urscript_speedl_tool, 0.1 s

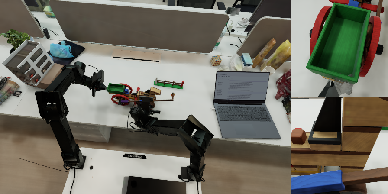R 26 808 456, 14 39 91, 99 -1 -14, 0. L -224 775 535, 76 65 9, 12 -1 -99, 0. Camera 888, 2 85 52, 100 -2 0

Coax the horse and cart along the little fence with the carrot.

speedl(in_tool([0.195, -0.087, -0.078, 0.02, 0.02, 0.02]), a=5) # right
rq_move(255) # right
speedl(in_tool([0.000, 0.000, 0.000, 0.00, 0.00, 0.00]), a=5) # left
rq_move(255) # left
